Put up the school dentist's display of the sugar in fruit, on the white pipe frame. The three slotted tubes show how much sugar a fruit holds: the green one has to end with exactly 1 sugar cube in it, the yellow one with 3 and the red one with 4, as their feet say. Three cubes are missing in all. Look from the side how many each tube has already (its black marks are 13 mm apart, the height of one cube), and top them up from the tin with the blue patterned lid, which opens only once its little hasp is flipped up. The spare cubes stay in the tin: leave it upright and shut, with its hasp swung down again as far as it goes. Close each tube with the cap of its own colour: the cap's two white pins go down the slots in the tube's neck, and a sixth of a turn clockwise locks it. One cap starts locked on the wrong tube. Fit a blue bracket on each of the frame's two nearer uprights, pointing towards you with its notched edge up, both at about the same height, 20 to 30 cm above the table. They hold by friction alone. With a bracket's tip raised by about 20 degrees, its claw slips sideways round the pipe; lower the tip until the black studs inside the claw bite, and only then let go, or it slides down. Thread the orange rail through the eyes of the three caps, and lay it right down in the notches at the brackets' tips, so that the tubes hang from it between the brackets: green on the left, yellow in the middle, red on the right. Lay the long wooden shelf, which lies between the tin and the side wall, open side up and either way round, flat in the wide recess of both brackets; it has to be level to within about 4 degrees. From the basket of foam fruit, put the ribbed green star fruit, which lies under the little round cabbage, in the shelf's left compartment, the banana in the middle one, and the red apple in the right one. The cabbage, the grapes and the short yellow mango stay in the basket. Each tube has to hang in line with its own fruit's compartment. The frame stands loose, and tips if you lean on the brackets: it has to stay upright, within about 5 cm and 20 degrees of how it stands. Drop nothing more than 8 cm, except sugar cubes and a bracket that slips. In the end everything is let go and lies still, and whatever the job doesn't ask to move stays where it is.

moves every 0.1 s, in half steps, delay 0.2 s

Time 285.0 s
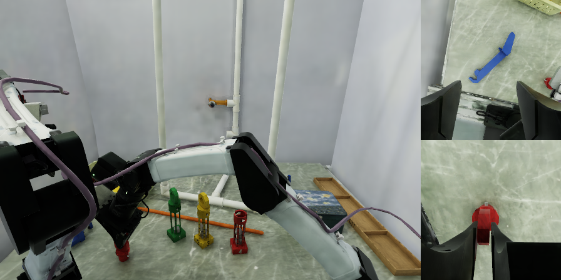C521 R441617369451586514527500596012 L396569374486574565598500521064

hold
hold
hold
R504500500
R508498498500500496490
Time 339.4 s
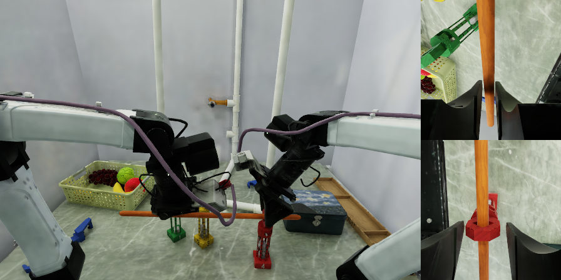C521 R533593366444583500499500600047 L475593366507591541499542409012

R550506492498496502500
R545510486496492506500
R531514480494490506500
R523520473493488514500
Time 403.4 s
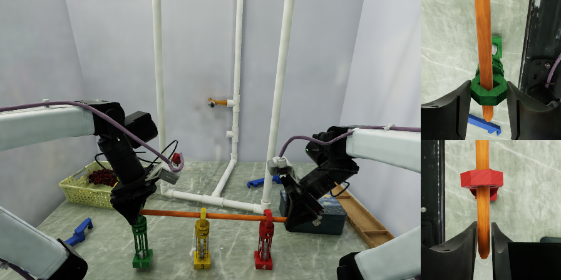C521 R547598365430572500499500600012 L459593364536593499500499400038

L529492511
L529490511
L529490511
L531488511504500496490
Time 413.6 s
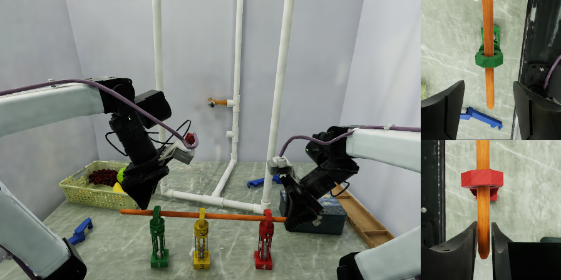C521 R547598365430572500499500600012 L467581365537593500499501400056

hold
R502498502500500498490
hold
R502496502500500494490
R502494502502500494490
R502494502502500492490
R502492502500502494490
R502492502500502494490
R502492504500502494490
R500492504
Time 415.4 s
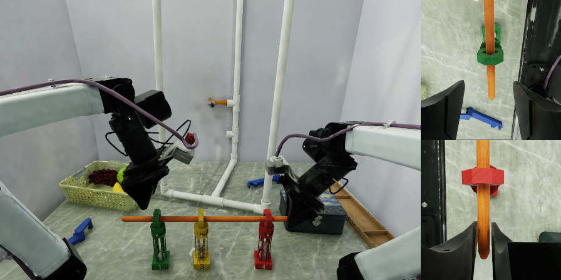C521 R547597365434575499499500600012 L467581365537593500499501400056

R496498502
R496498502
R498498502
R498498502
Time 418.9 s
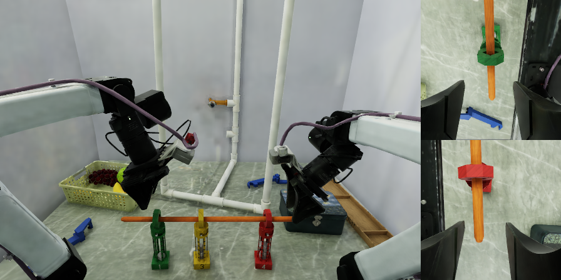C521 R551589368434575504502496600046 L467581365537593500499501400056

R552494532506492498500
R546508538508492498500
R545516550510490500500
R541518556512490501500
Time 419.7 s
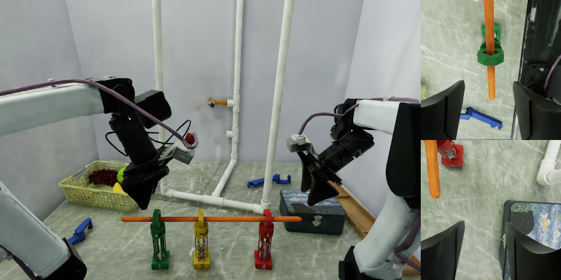C521 R564589383435576507501491600046 L467581365537593500499501400056

R538520578514494503500
R531518565510496504500
R529518565510496504500
R527516567510496502500
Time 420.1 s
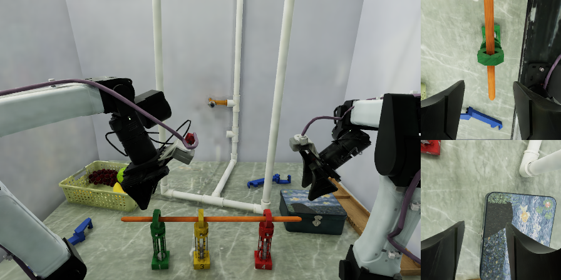C521 R569592392435575509499487599046 L467581365537593500499501400056

R530520581510496502500
R525520563506498502500
R523520565506498502500
R523518567506498500500
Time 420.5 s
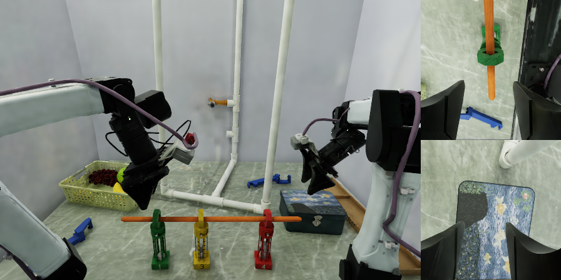C521 R573595405435575511497483598046 L467581365537593500499501400056

R526520581506496500500
R521520563
R513524561504496498500
R507522564506496494500
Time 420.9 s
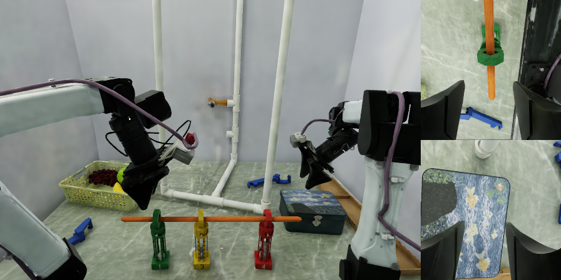C521 R577597417435575513496480598046 L467581365537593500499501400056

R508522580508496492500
R505524564504498492500
R499530560501500488500
R495532560501500484500
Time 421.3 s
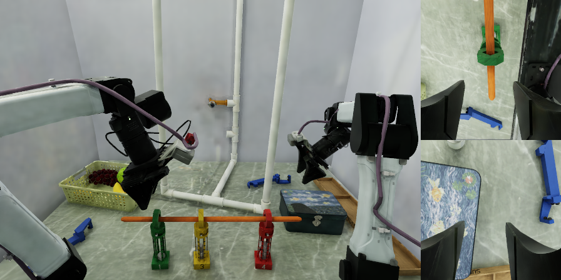C521 R577599428436575516494475597046 L467581365537593500499501400056

R492534576505500480500
R497530562503502482500
R491536559505504480500
R487536561507506476500
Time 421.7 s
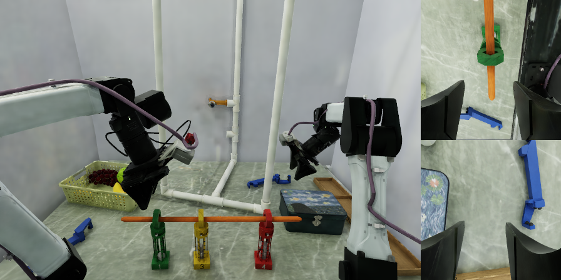C521 R574602439440578517490472596046 L467581365537593500499501400056

R478538573511504471500
R483534563509504476500
R483538561511506475500
R487536557511508473500
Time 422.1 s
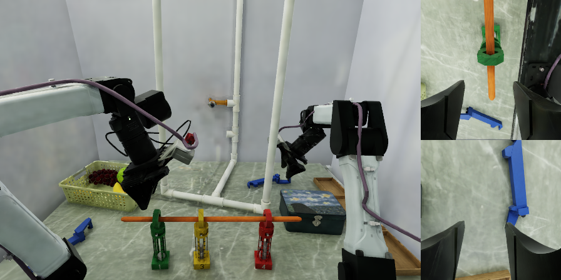C521 R569605446446582520488469594046 L467581365537593500499501400056

R485534559515508473500
R485530555513506475500
R486530545513506477500
R498526540511508479500
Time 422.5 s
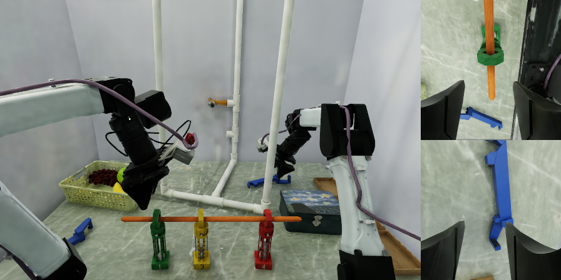C521 R563610454455586524484465592046 L467581365537593500499501400056

R506524534511508481500
R505524528509508484500
R505524524507506486500
R505528520505506486500
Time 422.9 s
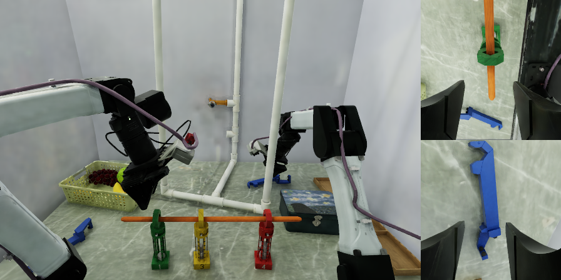C521 R560611459460587530483461590046 L467581365537593500499501400056

R509530514501506488500
R509532512501506488500
R508530510503504488500
R508526510503504488500
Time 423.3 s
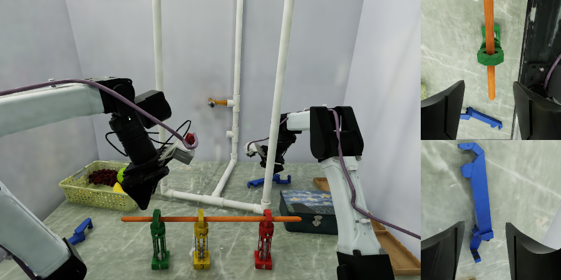C521 R558613461463587532482460590046 L467581365537593500499501400056

R510526506502504490500
R512526501500504492500
R514528497498504492500
R516528497496504492500
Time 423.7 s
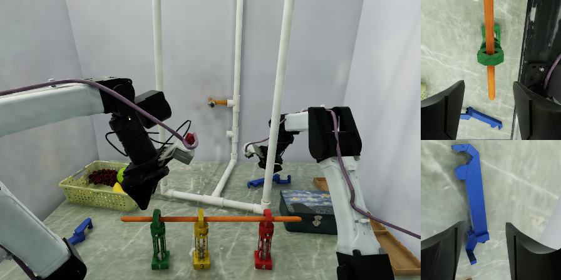C521 R558612463464587534481457588046 L467581365537593500499501400056

R516528495496504492500
R514526495496504494500
R510518496498504496500
R506508500
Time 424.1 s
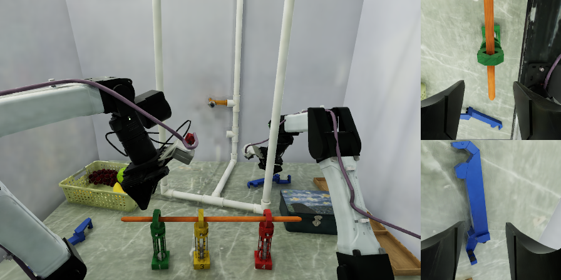C521 R558614462466588534481458589046 L467581365537593500499501400056

R504498504
R500494504
R500496502
R500496500
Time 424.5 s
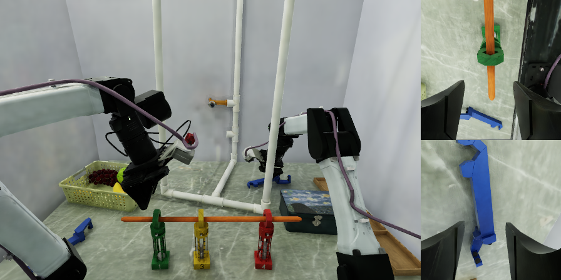C521 R559616462468589534482459590046 L467581365537593500499501400056

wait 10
R498496500
R498496500
R498496500
R496504502500498500500
R496510504
R492526506500496500500
R488538509
R486544509
R484550509
R484550507
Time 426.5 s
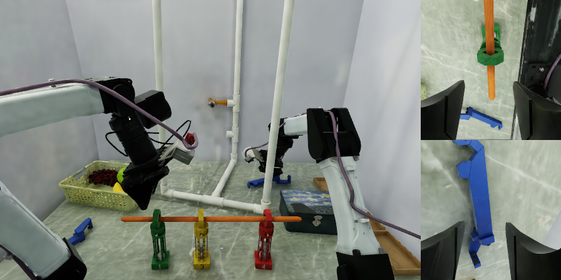C521 R559618463468588535482458589046 L467581365537593500499501400056

R484546507
R486542507
R488540507
R488540505
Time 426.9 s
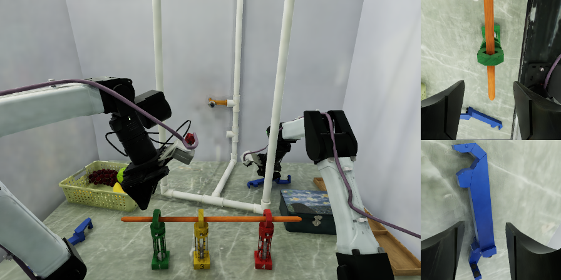C521 R558621464468588534481458589046 L467581365537593500499501400056

R488540505
R490536502
R490532500
R492528498
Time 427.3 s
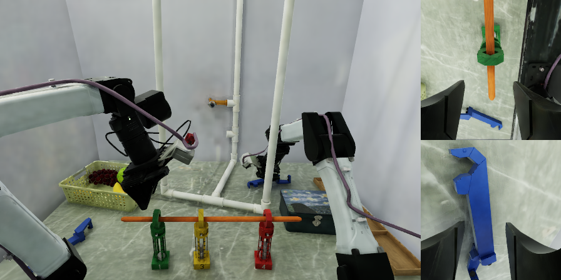C521 R557624465467588535481458589046 L467581365537593500499501400056

R494524498
R494524498
R494524496
R494522496
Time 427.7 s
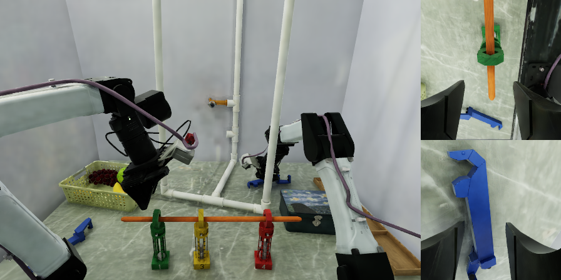C521 R557625465467588535481458589046 L467581365537593500499501400056

R496514498
R498510498
R500510498
R500510496
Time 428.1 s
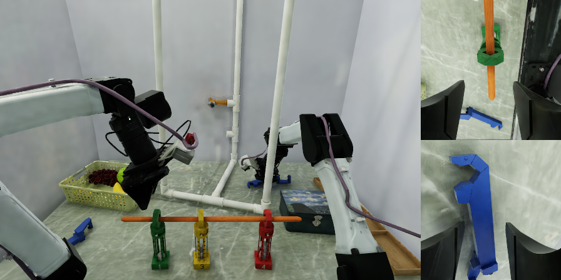C521 R557626465467588534480458589046 L467581365537593500499501400056

R500510496498498500460
R500508498498498500460
R500504498498498500467
R500500496498498500476
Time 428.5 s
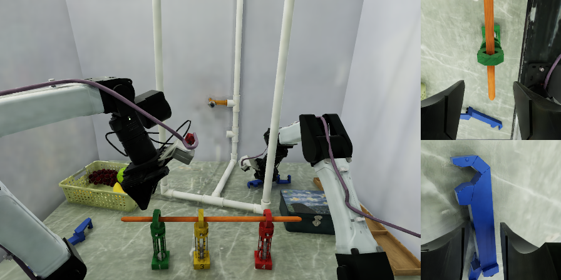C521 R556627465467588534480459589025 L467581365537593500499501400056

R500500496498498500476
R500500496498498500476
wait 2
R500500496
R500502496
R502496492496500500490
R501492488
R501468488
R500444490498498500490
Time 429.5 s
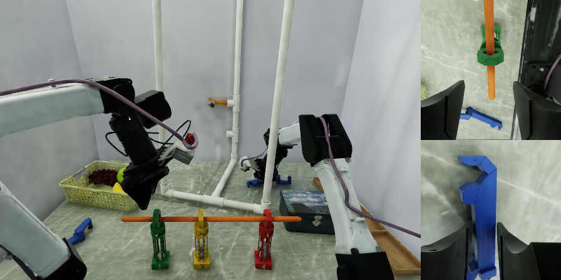C521 R556627465467588534480459589025 L467581365537593500499501400056

R517426489500498506490
R534412496508496510490
R556406495517496513490
R580400490521500513490
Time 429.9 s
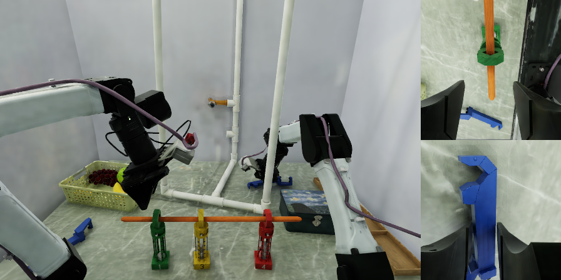C521 R556627461466590526478466591025 L467581365537593500499501400056

R589396484523500513490
R581392476525500511490
R567392471524498509490
R560398461522498509490
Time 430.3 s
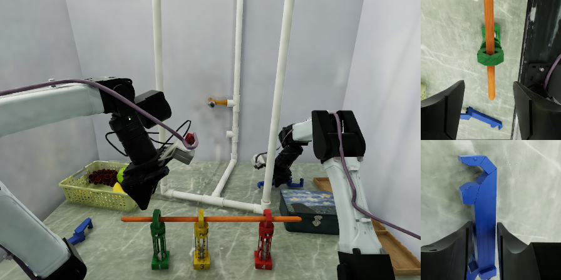C521 R569623456461588526482465592025 L467581365537593500499501400056

R543408474522498507490
R542412468520500505490
R540414458520502503490
R543412442518502501490
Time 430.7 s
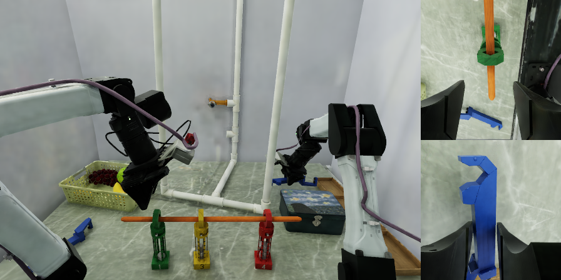C521 R577617450458586528484463591025 L467581365537593500499501400056

R536416458518502501490
R534412456520504499490
R526420449518506499490
R524424427514506499490
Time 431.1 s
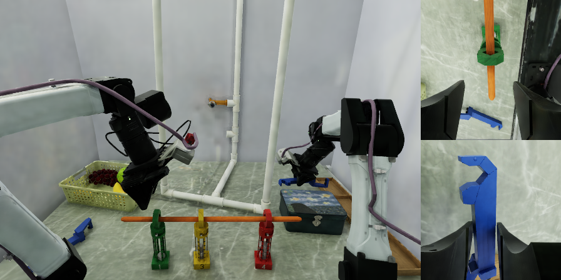C521 R583611441458586530486462591025 L467581365537593500499501400056

R522426449516506499490
R514426449518508497490
R501432444516510497490
R494436424514512495490
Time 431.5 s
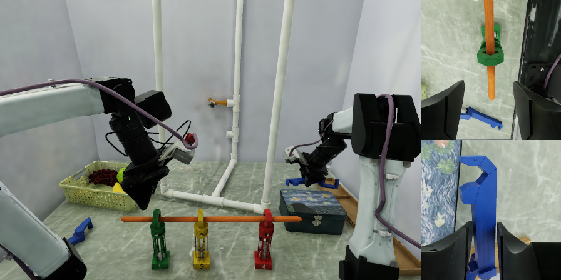C521 R585606430459586531489461592025 L467581365537593500499501400056

R486430427514516493490
R476430429514518493490
R473440431512522491490
R457452436509522490490
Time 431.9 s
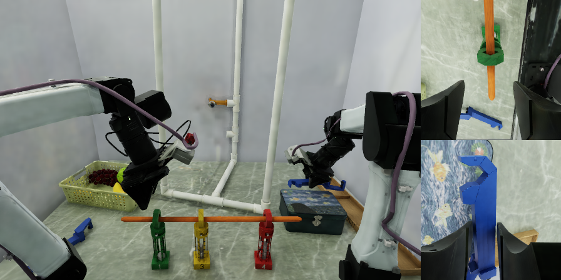C521 R582600418460585534493460591025 L467581365537593500499501400056

R451458442509524490490
R450460450509526490490
R448464463511528489490
R445468473516528491490
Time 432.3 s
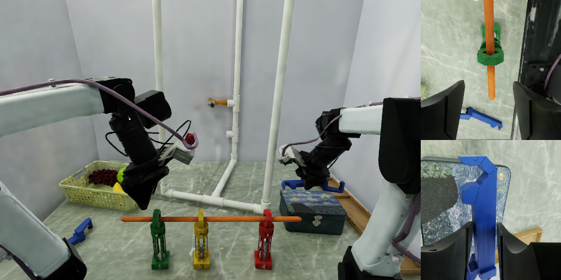C521 R571596407464586535494461592025 L467581365537593500499501400056

R441470481518528491490
R438474493520528493490
R436474507522526495490
R435476515524526497490
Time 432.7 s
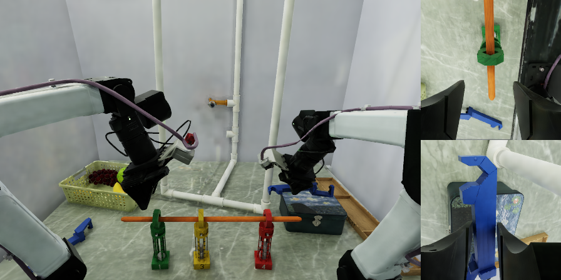C521 R558595399469589534495462593025 L467581365537593500499501400056

R457476522524526499490
R453486528522524501490
R448494535522522503490
R432500535522518503490
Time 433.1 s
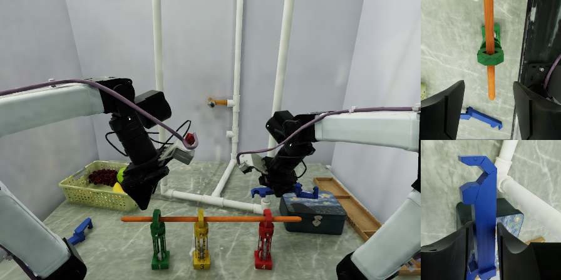C521 R547596397473589537496461592025 L467581365537593500499501400056

R442492533522514505490
R444494539522516509490
R442498543522516509490
R426506546523514511490
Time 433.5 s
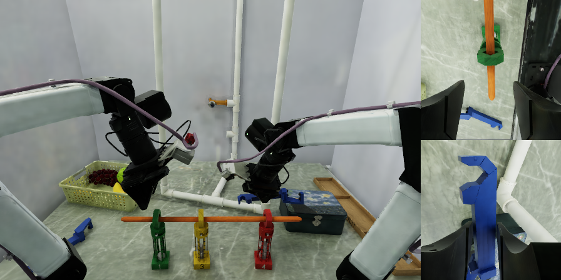C521 R537601396475590536495462592025 L467581365537593500499501400056

R436496541523510511490
R438498545523512513490
R438500549523512515490
R428514550521512515490
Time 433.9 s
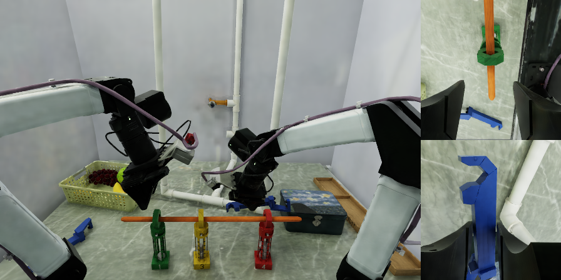C521 R529608397477591534495464593025 L467581365537593500499501400056

R438504545521510515490
R442506543521510517490
R448504545521510517490
R448512543521508517490
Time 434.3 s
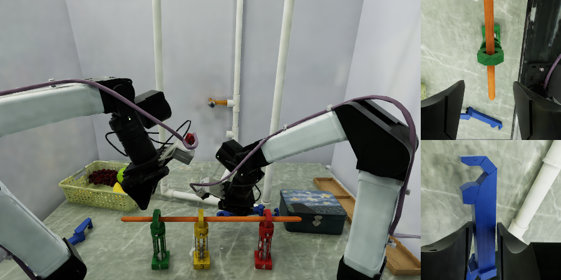C521 R522617398477592532495466594025 L467581365537593500499501400056

R460504538519508513490
R472500533519508513490
R479496531519508513490
R483500529519508511490
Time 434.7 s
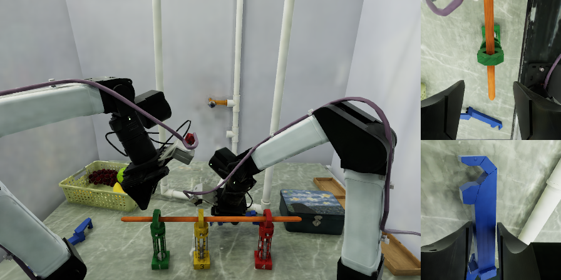C521 R518623399476592532496466594025 L467581365537593500499501400056

R487504525516506509490
R487500525516506509490
R487494527516508509490
R487490529516508509490
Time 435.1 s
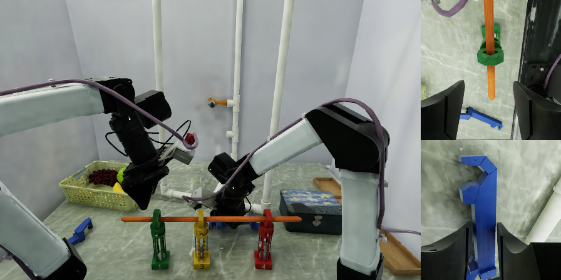C521 R518627399476592532496466594025 L467581365537593500499501400056

R491494524514508507490
R495498518512506505490
R497500516512506505490
R499500514510506504490
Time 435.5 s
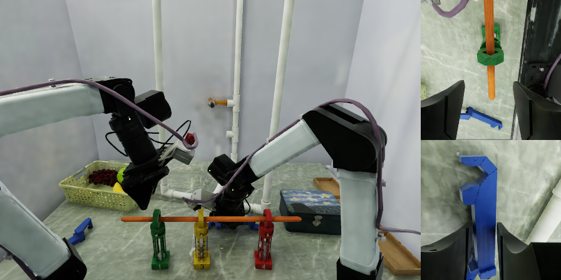C521 R517627400475591534497464593025 L467581365537593500499501400056

R499500514510506504490
R499500512510506504490
R499500512510506504490
R501500512508506504490
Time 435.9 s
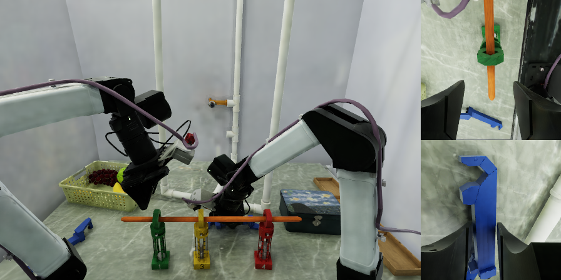C521 R517627401475590535497463593025 L467581365537593500499501400056

R500500510506506504490
R502500508504506504490
R502500508506506504490
R502500506504506504490
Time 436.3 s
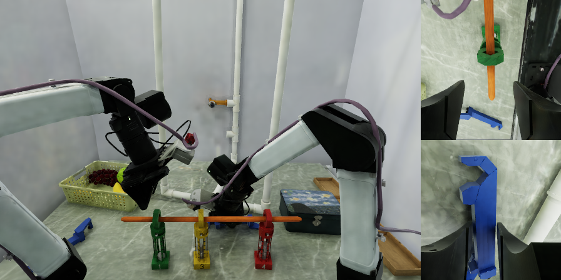C521 R516627402475589537497461592025 L467581365537593500499501400056

R502500504504504504490
hold
hold
hold
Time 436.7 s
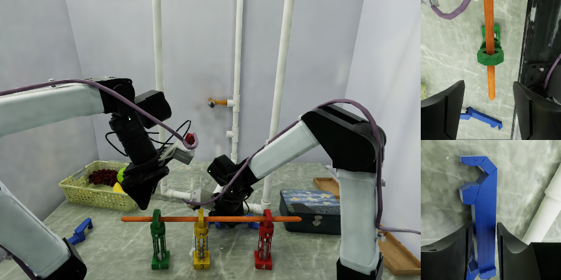C521 R516627402475589539498460592025 L467581365537593500499501400056

hold
R502500500500504502522 L500500500500500500490
R502500500500504502522 L500500500500500500490
R502500500500504502520 L500500500500500500492
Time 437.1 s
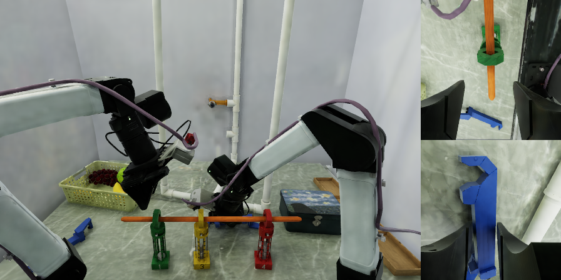C521 R516627402475589539498459591025 L467581365537593500499501400054

R503508486494500502500
R503510484492500502500
R503510484492500502500
R503510484492500502500
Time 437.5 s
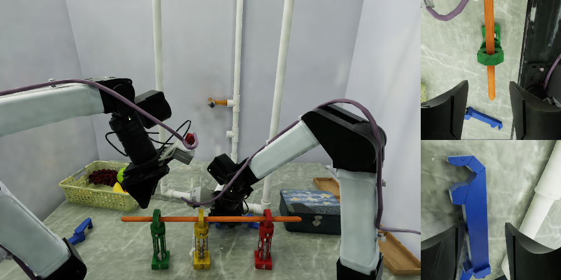C521 R516626404476587543500456590045 L467581365537593500499501400047

R503510484492500500500
R505512482490500500500
R509502478488500499500
R513494475488500497500
R513466473486502499500
R513436473486504501500
R519414479488514509500
R520390495499526522500 L502500502500500498500
R534380506506536532500 L510498507502500494500
R553384509508542536500 L519498513502500490500
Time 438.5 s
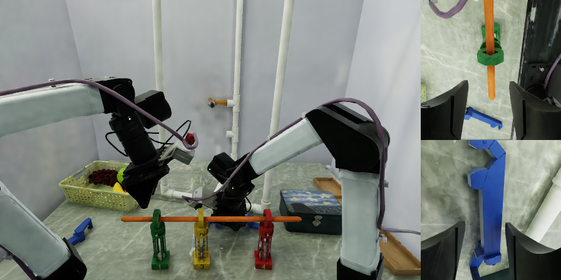C521 R520623399479592534501465594045 L467581365537593500499501400047

R557404509505538530500 L523498515503502488500
R566424495503534526500 L543500528503502482500
R571440480499532522500 L560502539503502474500
R581442472499532522500 L574506548502502468500
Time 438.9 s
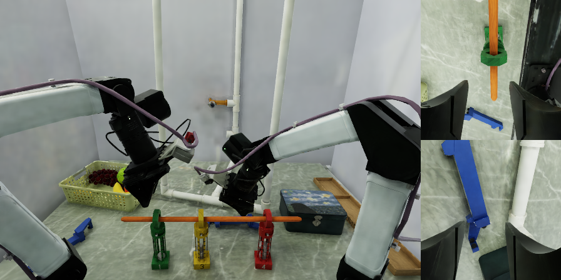C521 R527610400474587541523464591045 L467581367538592502500502400047

R559444481501526518500 L564504541503502472500
R557442479503524518500 L570510543503502470500
R559448473501526518500 L576514546502502466500
R574446464501530520500 L585522556500502462500
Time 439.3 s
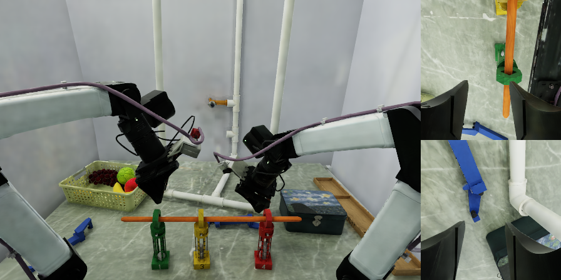C521 R538605396474587542537469587045 L474583373547588504502503400047

R563448471503526518500 L576516548500502466500
R558448465503526518500 L581516550500500464500
R558452461501526518500 L585520550500500462500
R570452453499530520500 L589528554498500462500
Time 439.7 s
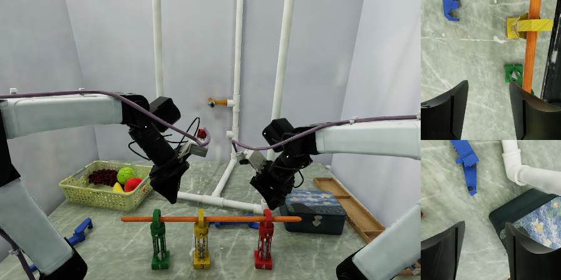C521 R548599392473585545550472582045 L483588380556582504503503400047

R554458461501524516500 L572520545498500468500
R548456460503524516500 L576518544500502466500
R544460458501524518500 L580518544502502464500
R554452455501528520500 L589528550502502464500
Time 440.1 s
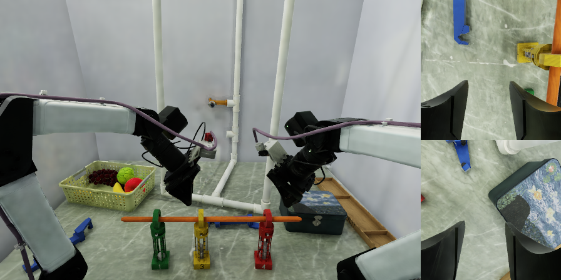C521 R557594387474584548563477574045 L491594386565576504504501400047

R542456468505522516500 L570520539501502470500
R532452468505520518500 L574516538503502470500
R529446473507522518500 L578512538506504466500
R537436472509528522500 L588522542506504464500
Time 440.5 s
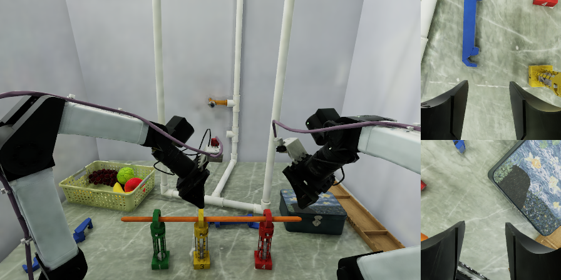C521 R565592381475584549573483566045 L499600392571570504505500400047

R541428476513534523500 L592536540504506466500
R535430478513530523500 L592532536506506466500
R527438481511526521500 L588520530508508466500
R515450485511516515500 L571502517509508470500
